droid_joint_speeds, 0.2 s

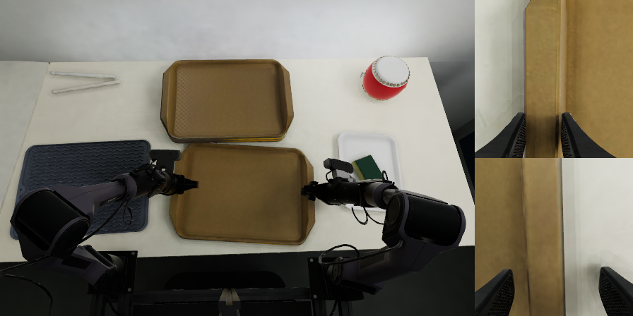R joints -22 100 -25 69 30 -73, 236 -263 33, 23 38 -90, -3 -92 -40, 63. L joints -35 96 -35 11 18 -41, 245 159 39, 25 -11 -96, -2 -99 11, 27. Camera -12 -13 942, 36 -1 -93, 3 -100 2

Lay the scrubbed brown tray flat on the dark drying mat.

[-0.01, 0.00, 0.00, 0.00, 0.00, -0.02, 0.38, 0.01, 0.00, 0.01, -0.01, 0.00, 0.02, 1.00]
